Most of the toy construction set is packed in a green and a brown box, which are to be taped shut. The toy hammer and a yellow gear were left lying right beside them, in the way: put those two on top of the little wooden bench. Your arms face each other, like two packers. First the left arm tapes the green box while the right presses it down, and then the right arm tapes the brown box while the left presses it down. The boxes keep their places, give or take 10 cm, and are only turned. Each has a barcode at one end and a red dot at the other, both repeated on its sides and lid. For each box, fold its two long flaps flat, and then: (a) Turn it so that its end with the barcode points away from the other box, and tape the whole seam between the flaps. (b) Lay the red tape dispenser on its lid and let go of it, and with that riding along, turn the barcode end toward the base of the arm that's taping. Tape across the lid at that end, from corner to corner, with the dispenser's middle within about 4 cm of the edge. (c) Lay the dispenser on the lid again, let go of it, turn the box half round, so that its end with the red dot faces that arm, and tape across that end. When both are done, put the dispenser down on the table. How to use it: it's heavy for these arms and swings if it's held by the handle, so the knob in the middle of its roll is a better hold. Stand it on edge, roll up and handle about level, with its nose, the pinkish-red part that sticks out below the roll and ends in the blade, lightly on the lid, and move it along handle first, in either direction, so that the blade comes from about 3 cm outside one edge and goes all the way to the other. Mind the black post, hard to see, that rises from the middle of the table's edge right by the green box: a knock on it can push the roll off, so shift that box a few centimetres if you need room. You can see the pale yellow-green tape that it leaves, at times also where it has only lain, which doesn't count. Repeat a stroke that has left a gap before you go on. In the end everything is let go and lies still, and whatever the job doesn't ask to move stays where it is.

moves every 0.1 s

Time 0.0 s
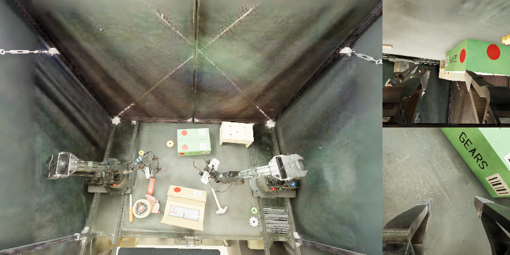C564 R518764313459577549554478581055 L458760316585547524469509595055

R503492494497504500500 L501503509499497503500
R506484487494508500500 L502506518497494506500
R509483475492512501494 L504507527496492508500
R510485465491513503494 L507504530496491509500
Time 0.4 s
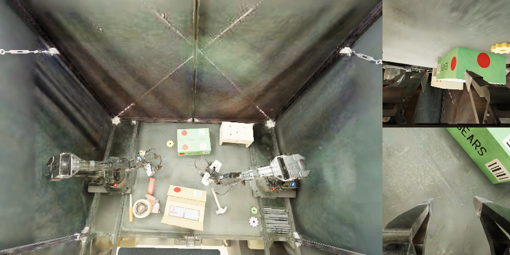C564 R522762308466581547562482576052 L457764321578556528461509592055

R510489464492512504500 L507503528497492508500
R511493463491512504491 L508503528496492508500
R511495463491513503492 L508503529496492508500
R512497463491513503495 L508503530496492509500
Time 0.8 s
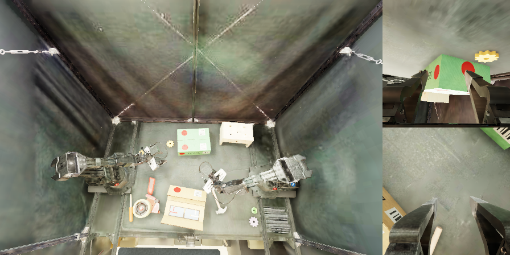C564 R528763295472586544574490567042 L458767330568567531452508587055

R512498461491512503491 L508503530497493509500
R513498461491513503492 L508503531496493509500
R512498462491512502495 L508502531496493508500
R512499462491512502500 L507503531496493509500
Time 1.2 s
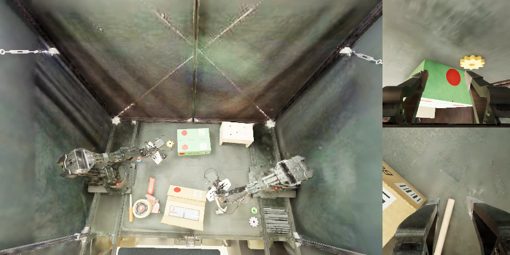C564 R533764282477590538583498555034 L459771339556577532444507582055

R512500461491513502500 L508503531497494509500
R512502462492512502500 L507503531497494509500
R512506464492511501500 L508505529497495509500
R511509468492511501500 L508506525497496508500
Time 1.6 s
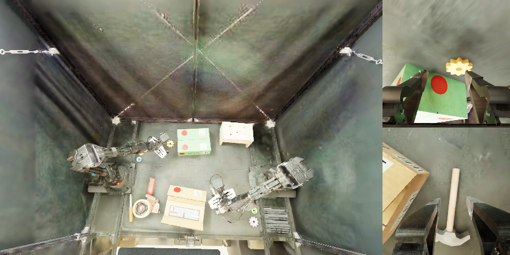C564 R538767270481593532591504542034 L460775348543585531438503579055

R508508472493509501500 L508505521498496506500
R506506477495507501500 L507503518499497505500
R503504484497505501500 L506499514500498503500
R501506490498503501500 L506500511
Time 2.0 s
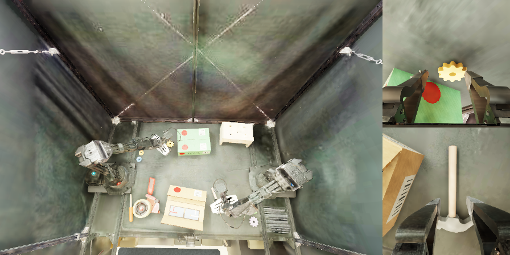C564 R541770263484594529594506534034 L460778351535589529436500577055

R498508493 L506501510
R498508495498501501500 L507500509501499499500
R500508496 L507499510
R501509497499501500500 L507498509
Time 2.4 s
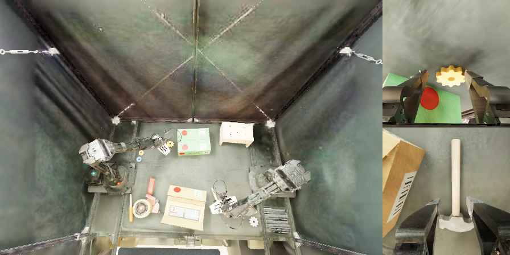C564 R541772262483595527594508533034 L460781352534590528436500577055

R502509498 L507499509501498498500
R502509498500502500500 L507498509
R502506498 L507496509
R502504499 L507494508
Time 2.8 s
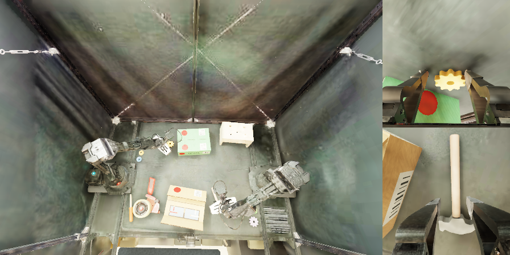C564 R541775261484595526595508530034 L461783353533590528435500576055

L507493507
L506492506
L506491506
L506491506
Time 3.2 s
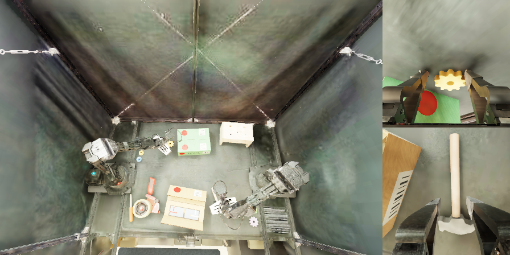C564 R541775261484595526595508530034 L461784353533590528435500576055

L506491506
L505492505
L503494504
L502495503
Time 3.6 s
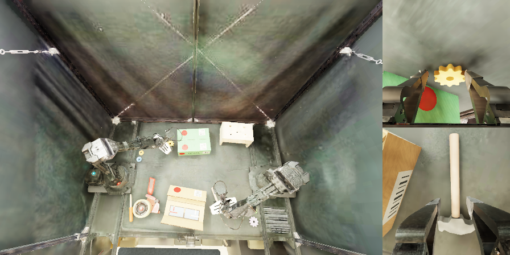C564 R541775261484595527595508531034 L462782354534589529435500576055

L501497502
hold
hold
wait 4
R500503501 L500499502
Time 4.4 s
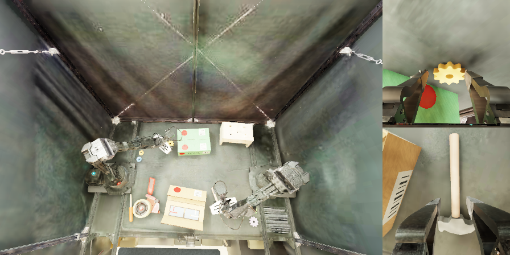C564 R541775261484595527595508531034 L462782355535589530435500576055

R500506500 L500497504
R501511501 L501496506
R501513503500500499500 L501495507501499499500
R500512503 L500497505
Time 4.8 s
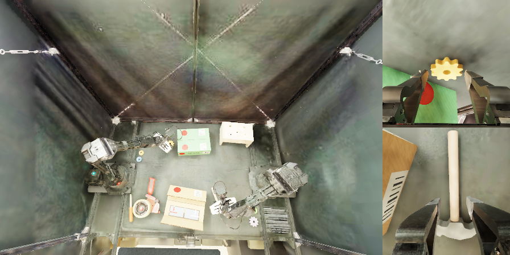C564 R542778261484595527595507531034 L462781356535589530435500576055

R500510503 L500498502
R500509503
R499509503
R499508502 L501501501
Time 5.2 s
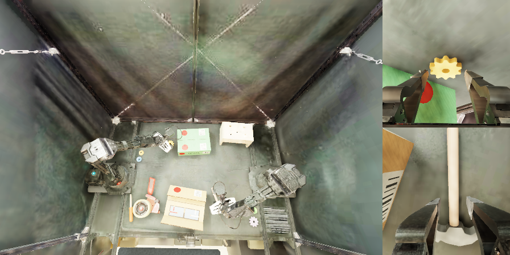C564 R542782261484595526595507532034 L462780357535588531435500576055

R499506502 L502503501
R499504503 L502505502
R499502504 L502507502
R499501503 L502509501
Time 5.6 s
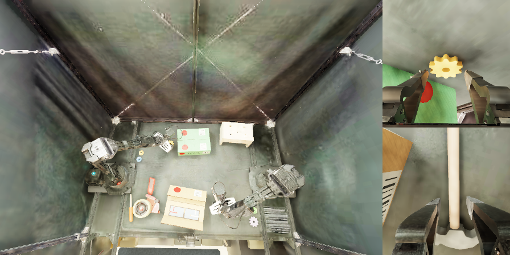C564 R542783261484595526595507532034 L463780358536588531435500576055

R500500503 L502510502
R500500503 L502510502
R499500503 L501510501
R499500503 L501507501
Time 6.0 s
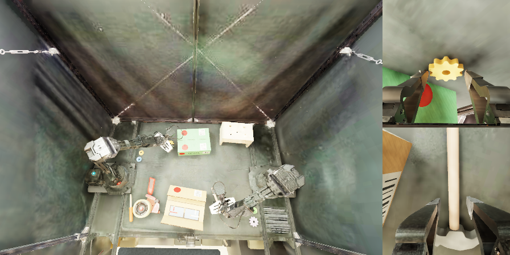C564 R542783261484595527595507531034 L464782358536588531435500576055

L500506501
L500505500
L499505500
L499504500
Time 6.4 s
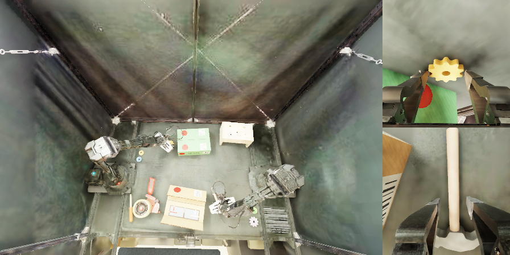C564 R542783262485595527595507531034 L464783358536588531435500576055

L499504500
L499503500
hold
hold
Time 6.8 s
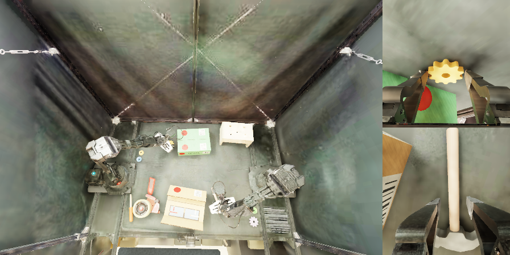C564 R542783262485595527595507531034 L464784358536588531434500576055

hold
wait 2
R500500500500500500466 L500500500500500501476
R500500499500500500466 L500500500500500500476
R500500500500500500480 L500499500500500500480
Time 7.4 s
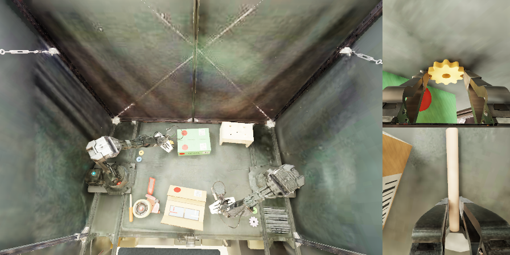C564 R542783262485595527595507531013 L464784358535588531434500575051

R500500500500500500488 L500499500500500500480
R500500500500500500488 L500500500500500500480
R500500500500500500488
R500494499 L500494499
R500488499 L499488499
R501478498 L498477499
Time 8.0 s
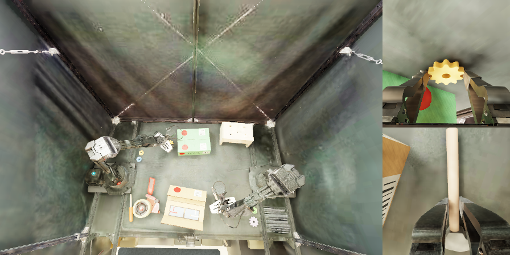C564 R542782262486595527595506530013 L463782358534589531434500575051

R499468496 L500468498
R497469495 L500470499
R498474495 L500476499
R497483494 L501485500
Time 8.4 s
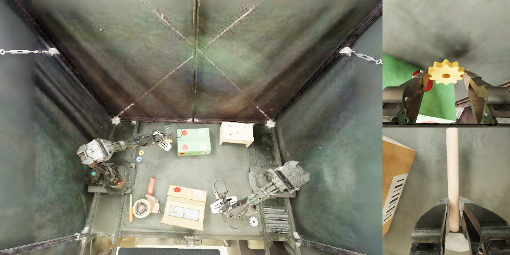C564 R543774263486595528595505530013 L463774357534589531434500575051

R497489495 L502491501
R497493495 L502494501
R497494495 L502495500
R497494495 L502495500
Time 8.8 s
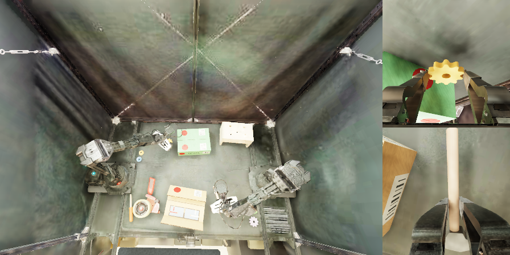C564 R543773262486595528595506530013 L463774357535589531434500575051

R497494495 L502496501
R498496495 L502497501
R498498496 L501498500
hold
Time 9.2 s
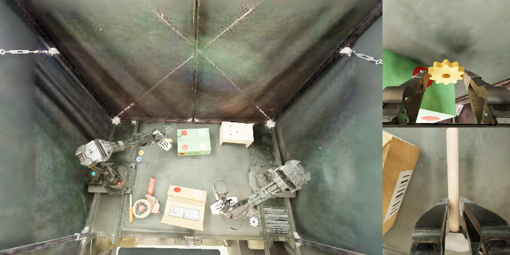C564 R542772261485595527595507530013 L463773358535588531434500575051

hold
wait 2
R503490508500498500490 L500487500500501500490
R505480515500497500490 L501475500501501499490
R509479528500496500490 L505466501502502498490
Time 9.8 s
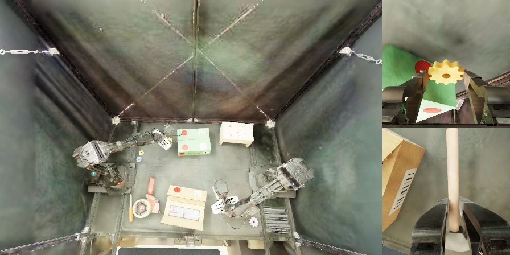C564 R542767263482595525593508535013 L463767358536588531435500576051

R513485538500496499490 L508465501502503497490
R514489543500496498490 L510466500502503496490
R511494531 L507477499501502497490
R511496530501498499490 L516483500501502497490
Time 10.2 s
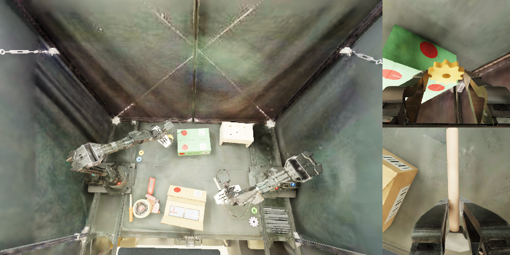C564 R546762274481595524591508540013 L466757359540585532437500578051

R514497534501495498490 L525486500502503497490
R515495541501495499490 L532485500502504496490
R511498532 L523493498501503498490
R512498530500498499490 L525497500501503498490
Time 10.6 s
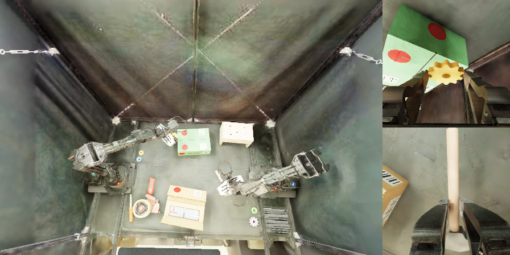C564 R549758285479595523588508546013 L475752359545583533440501580051

R513497533500495498490 L530498500501503498490
R514495541500495498490 L537498501502504497490
R511499530 L527499500501503498490
R512500529499498498490 L528499500501503498490
